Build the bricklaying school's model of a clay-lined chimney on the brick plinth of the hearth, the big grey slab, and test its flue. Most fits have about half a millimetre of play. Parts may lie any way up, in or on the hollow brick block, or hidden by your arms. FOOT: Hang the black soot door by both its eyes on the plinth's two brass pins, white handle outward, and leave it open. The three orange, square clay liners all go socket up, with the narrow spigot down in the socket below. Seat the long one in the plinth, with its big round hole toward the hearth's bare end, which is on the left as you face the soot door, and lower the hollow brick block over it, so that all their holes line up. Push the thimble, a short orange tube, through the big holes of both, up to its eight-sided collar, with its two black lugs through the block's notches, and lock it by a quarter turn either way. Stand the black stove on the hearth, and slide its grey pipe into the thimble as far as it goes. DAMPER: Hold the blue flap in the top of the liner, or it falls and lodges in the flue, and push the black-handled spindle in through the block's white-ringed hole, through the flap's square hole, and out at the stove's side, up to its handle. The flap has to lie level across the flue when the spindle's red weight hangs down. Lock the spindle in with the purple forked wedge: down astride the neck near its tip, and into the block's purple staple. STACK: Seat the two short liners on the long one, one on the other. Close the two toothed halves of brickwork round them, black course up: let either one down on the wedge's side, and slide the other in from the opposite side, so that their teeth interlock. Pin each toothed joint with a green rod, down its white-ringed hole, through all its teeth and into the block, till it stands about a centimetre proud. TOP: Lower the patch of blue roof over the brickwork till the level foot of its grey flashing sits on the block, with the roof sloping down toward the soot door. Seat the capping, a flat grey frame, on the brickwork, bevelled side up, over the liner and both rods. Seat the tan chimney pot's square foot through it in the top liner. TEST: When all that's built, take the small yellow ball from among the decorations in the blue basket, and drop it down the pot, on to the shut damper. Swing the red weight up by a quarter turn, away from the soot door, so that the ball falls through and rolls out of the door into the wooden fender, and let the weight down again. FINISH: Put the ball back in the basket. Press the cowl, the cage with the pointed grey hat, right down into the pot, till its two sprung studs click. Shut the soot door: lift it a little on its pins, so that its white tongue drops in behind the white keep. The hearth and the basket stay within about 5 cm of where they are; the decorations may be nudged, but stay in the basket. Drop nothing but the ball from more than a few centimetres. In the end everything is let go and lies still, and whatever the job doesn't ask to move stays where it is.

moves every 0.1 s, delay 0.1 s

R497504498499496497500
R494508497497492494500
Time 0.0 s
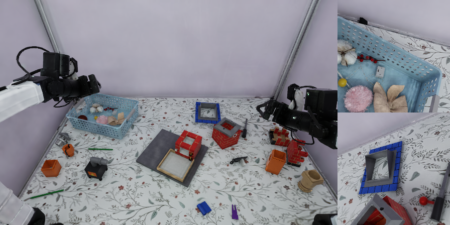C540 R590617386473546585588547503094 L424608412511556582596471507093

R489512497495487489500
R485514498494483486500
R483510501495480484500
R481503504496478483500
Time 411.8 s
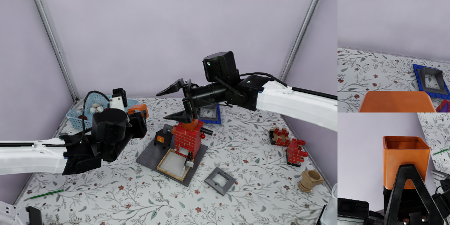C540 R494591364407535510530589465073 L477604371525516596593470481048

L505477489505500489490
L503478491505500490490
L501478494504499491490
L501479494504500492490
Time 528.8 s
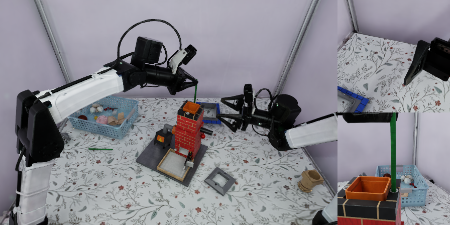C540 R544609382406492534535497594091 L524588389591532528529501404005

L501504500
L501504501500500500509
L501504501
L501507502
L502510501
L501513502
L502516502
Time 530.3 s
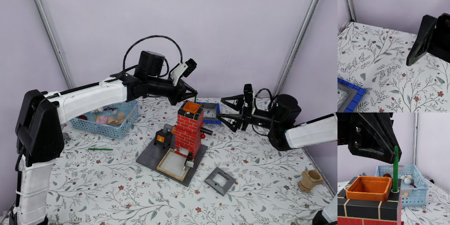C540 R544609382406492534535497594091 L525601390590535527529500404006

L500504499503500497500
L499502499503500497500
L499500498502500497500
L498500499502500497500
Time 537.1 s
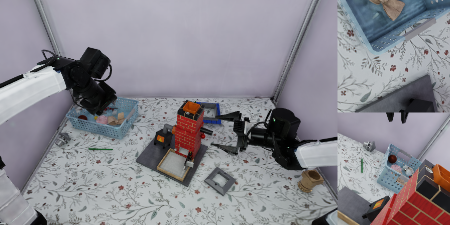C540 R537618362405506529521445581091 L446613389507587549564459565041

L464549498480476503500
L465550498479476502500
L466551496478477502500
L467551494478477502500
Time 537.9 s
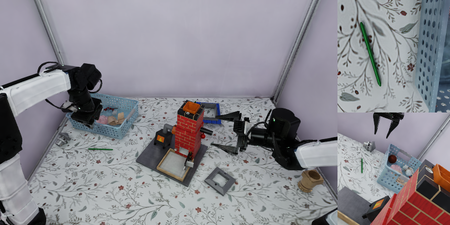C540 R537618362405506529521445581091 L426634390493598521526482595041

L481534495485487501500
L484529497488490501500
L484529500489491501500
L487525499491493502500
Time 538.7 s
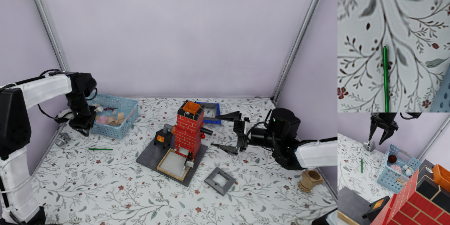C540 R537618362405506529521445581091 L419644391492599507508493599041

L491525497492498502500
L492525494491498502500
L493525491491499503500
L494525489490499503500
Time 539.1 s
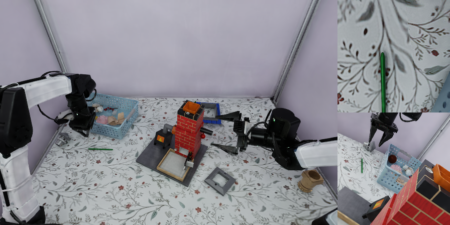C540 R537618362405506529521445581091 L418647392492600506506494600041

L494523489491500503500
L494520491492500503500
L494519492492500503500
L495518493492500502500
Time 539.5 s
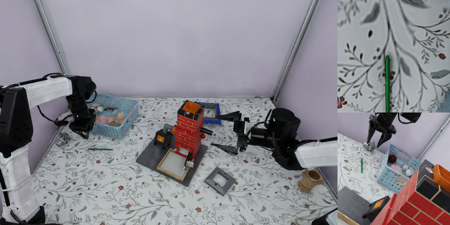C540 R537618362405506529521445581091 L417648391492600505506496600041

L495517493493500502500
L495517493493500502500
L495515493493500502500
L496510494495500502500
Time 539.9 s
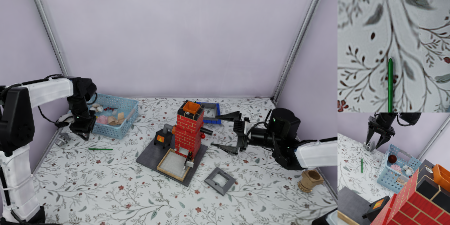C540 R537618362405506529521445581091 L417651390492600502505498600041

L497504496497500502500
L498500497
L498499498
L498499498
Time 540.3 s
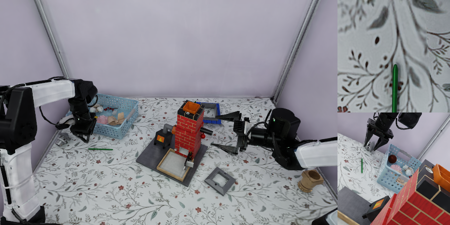C540 R537618362405506529521445581091 L417653390491600499505501600041

L498499499
hold
hold
hold
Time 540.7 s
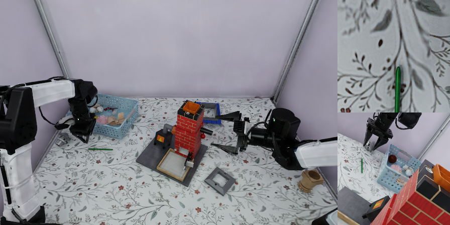C540 R537618362405506529521445581091 L416653389490600498505502600041

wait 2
L500502506503501499500
L500506512505502499500
L498516512505502499500
L495525512505502499500
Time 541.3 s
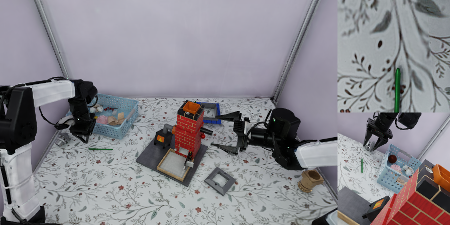C540 R537618362405506529521445581091 L416653389490600499505501600041

L493531508503501499500
L493531508
L496525509503501500500
L498520508503501500500
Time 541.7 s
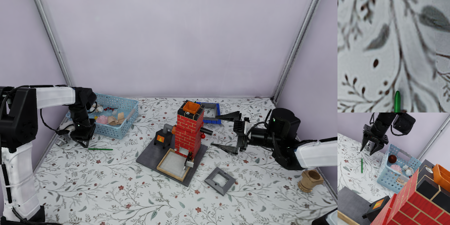C540 R537618362405506529521445581091 L414662389490600499505501600041

L499517507
L499515504502501500500
L498514503501501500500
L498512503
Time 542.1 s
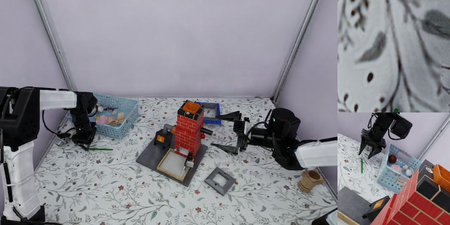C540 R537618362405506529521445581091 L413666390490599500505501600041

L498512502500501500500
L498512500
L498511499499501500500
L498509499
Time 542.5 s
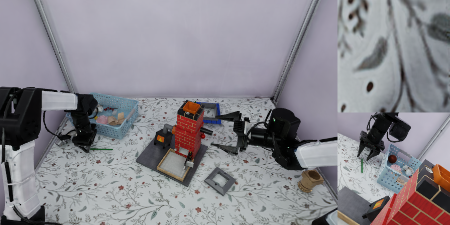C540 R537618362405506529521445581091 L413669389490599498505502600041

L499506501
L499504502
L499504502
L499504502
L499504502
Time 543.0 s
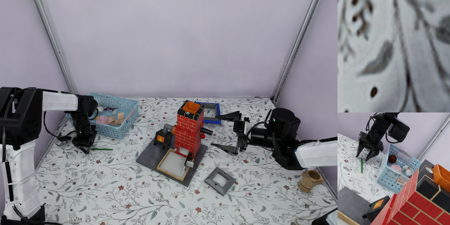C540 R537618362405506529521445581091 L413670389490599498505503600041

L499503502
L500502502
hold
L500501501500500499460
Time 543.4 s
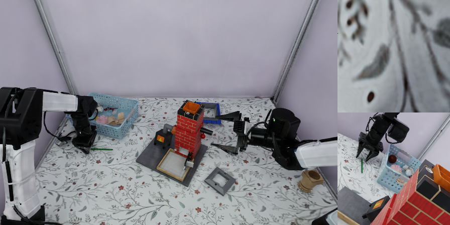C540 R537618362405506529521445581091 L413670389490599498505503600041

L500501501500500499460
L500501500500500499476
L501501499499500500495
L501501498499500500495
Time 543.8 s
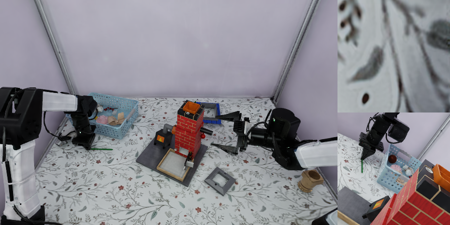C540 R537618362405506529521445581091 L412670390490599499506502600005

L501501498499500500495
L501501498
L501501498
L501501498
hold
L501498495498500500495
L502495492497500500495
L503488489496500500495
L505482487495500500495
L504472488496500501495
L504462495500500502495
L508450504507502505495
L511441508512504507495
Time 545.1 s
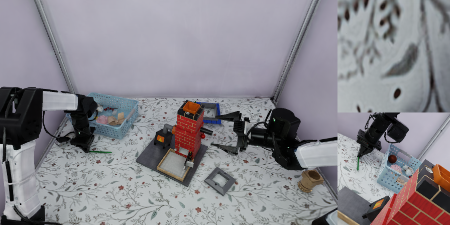C540 R537618362405506529521445581091 L413669385488599491507510599005

L518431508517507510495
L523425507519509512495
L527423505521511514495
L529422503521512515495
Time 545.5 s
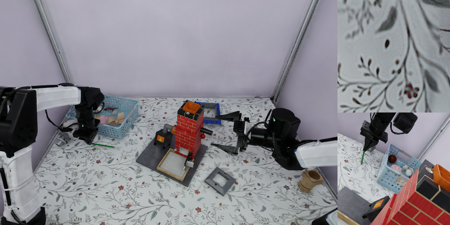C540 R537618362405506529521445581091 L420655386480598503517500599005

L529422501522513515495
L528421501523513515495
L528420501523513514495
L528419501524513514495
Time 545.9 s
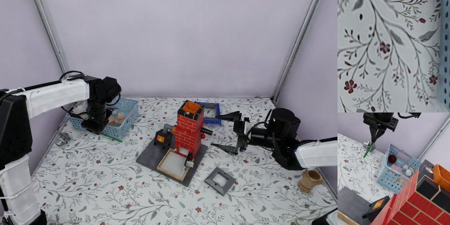C540 R537618362405506529521445581091 L432638385470593523536488593005

L529419502524513514495
L529420500525514514495
L530420500525514513495
L530421500525515514495
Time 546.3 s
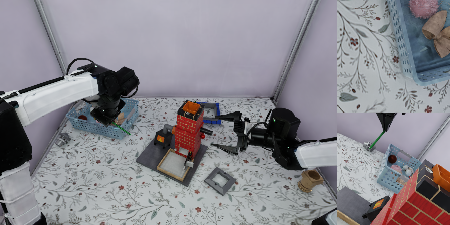C540 R537618362405506529521445581091 L446620385466583545553478582005

L531422500524515514495
L533426501524515514495
L535433502523515515495
L537437502523515515495
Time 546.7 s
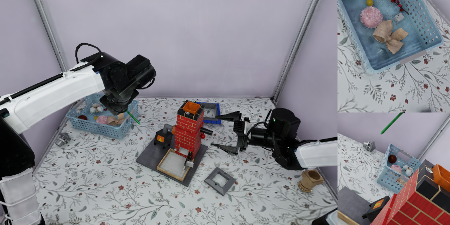C540 R537618362405506529521445581091 L459601385469568566569468565005

L538437502524515514495
L540435502525515513495
L542435501526515510495
L543435501527515509495
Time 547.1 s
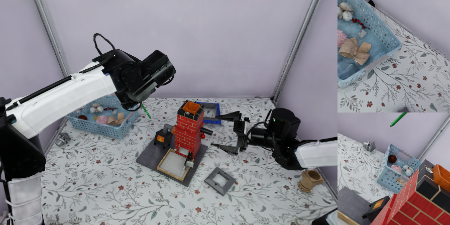C540 R537618362405506529521445581091 L474589384475552581584470545005

L541440500526513507495
L539442499525512506495
L534448498523510505495
L530455496521510504495
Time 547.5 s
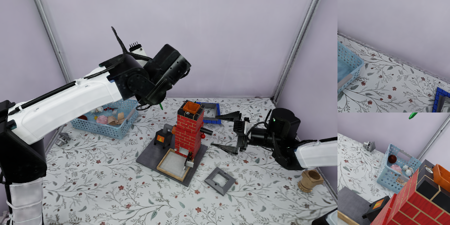C540 R537618362405506529521445581091 L488579383487535593593472524005

L526457495520509503495
L522455493519509501495
L517447492520509498495
L514443490520509496495
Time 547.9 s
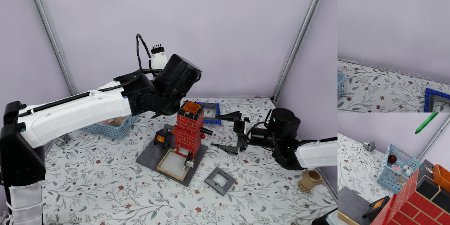C540 R537618362405506529521445581091 L500580383495523597598484509005

L513444489520509495495
L515446489520509495495
L517451488520510496495
L518454487520512497495
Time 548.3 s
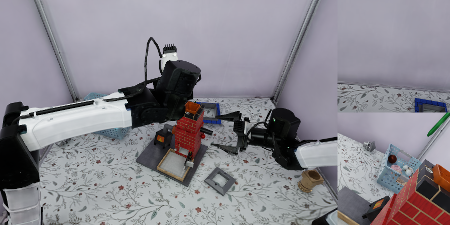C540 R537618362405506529521445581091 L507577382504511599599490497005

L520458487519513497495
L521461486519514497495
L519467487517513496495
L518477488515512496495
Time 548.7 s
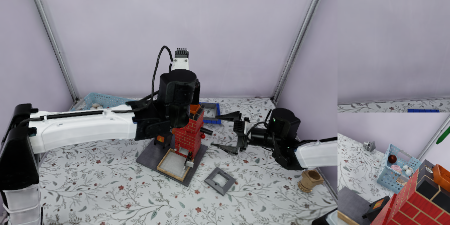C540 R537618362405506529521445581091 L513576381513500599599499487005

L512478490512509495495
L510484491509507494495
L508488492507505494495
L507492492506505494495
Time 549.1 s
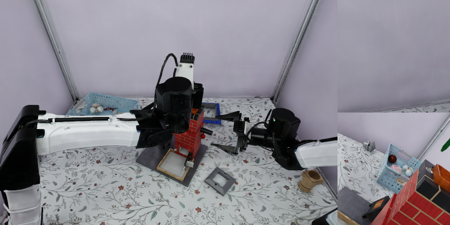C540 R537618362405506529521445581091 L516577380519493598598503481005

L505490493505505494495
L504489493504504494495
L503486493504504493495
L503487494504504493495
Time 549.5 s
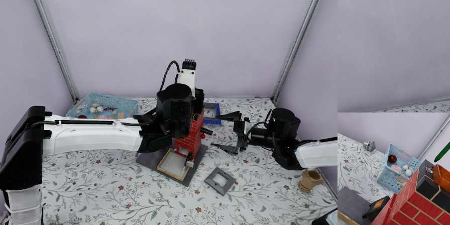C540 R537618362405506529521445581091 L517581379520492598598505480005

L503490494503504494495
L503491494503504495495
L503491494503504495495
L503487494503504494495
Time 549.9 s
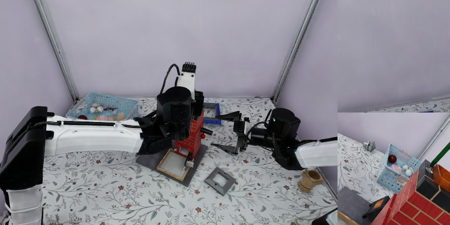C540 R537618362405506529521445581091 L517583379520493598598505480005

L503485494503503494495
L504485494503503494495
L503485494503504494495
L503485494503504494495
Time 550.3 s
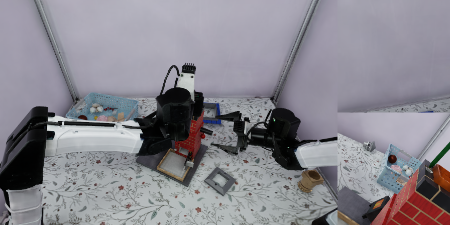C540 R537618362405506529521445581091 L517583379520492598598505480005

L503485494503503495495
L503486494502503495495
L502487495502502496495
L500488497502502496495
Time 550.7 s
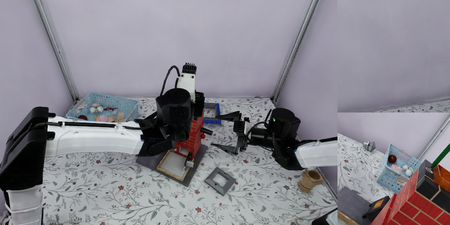C540 R537618362405506529521445581091 L518583378522491597597503478005

L498490499501501497495
L497491500
L497493500
L497493500
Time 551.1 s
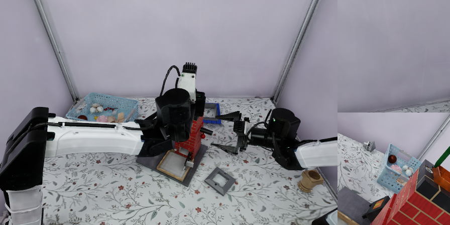C540 R537618362405506529521445581091 L519582378524490597597502476005

L497494499
L497494499
L498494499
L498495499
L499497500
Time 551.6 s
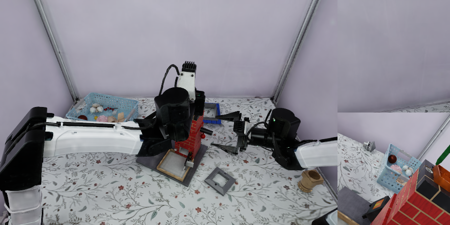C540 R537618362405506529521445581091 L519580377524489597597501476005

hold
hold
hold
hold
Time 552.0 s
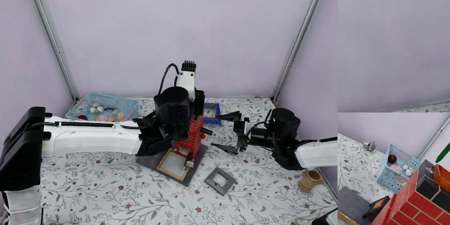C540 R537618362405506529521445581091 L518580377524490597597502476005

hold
hold
hold
hold
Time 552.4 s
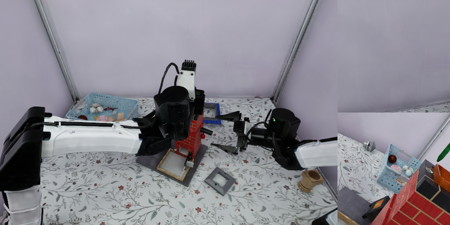C540 R537618362405506529521445581091 L518580377524489597597501476005

hold
L500502500
L500502500501500498495
L500505500
L499508500500500499495
L500510500
L500513500
L500515500
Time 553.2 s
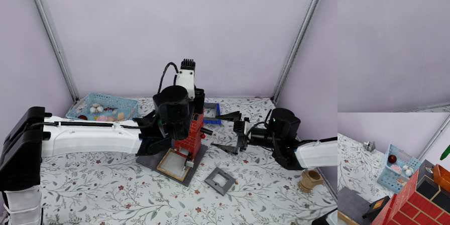C540 R537618362405506529521445581091 L518579377524488596597500476005

L500515500
L500514500
L500513500
L500513501
L500511501
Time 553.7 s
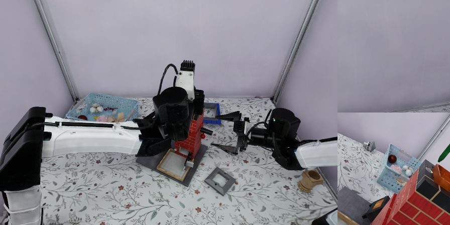C540 R537618362405506529521445581091 L518580377524488596597500476005

L500507501
L501504500
L501503500
L501503500
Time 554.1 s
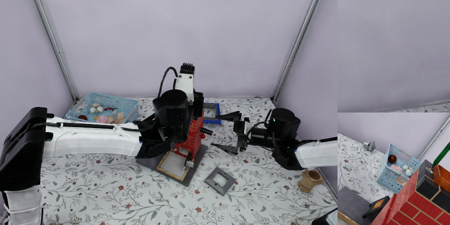C540 R537618362405506529521445581091 L518582377524489597597500476005

L501503501
L501503501
L501503501
L501503500
L501503500
L501503500
L501503501
L501502501
L501502501
L501502500
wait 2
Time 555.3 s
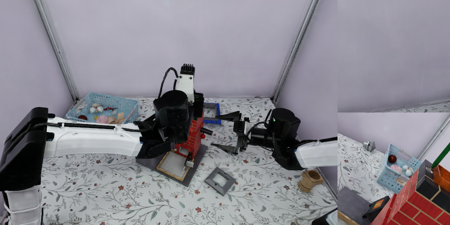C540 R537618362405506529521445581091 L518582377524489597597500476005

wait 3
L499502500
L499504500
L499507500
L500507500
L500507500
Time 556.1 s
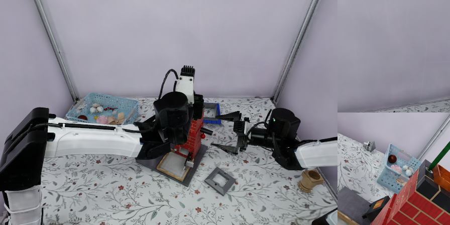C540 R537618362405506529521445581091 L518584377524490597597501476005

L500507500
L500506500
L500504499
L500502499
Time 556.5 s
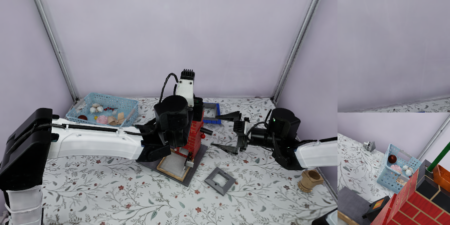C540 R537618362405506529521445581091 L518586377524490597597501476005

L499500500
hold
hold
hold
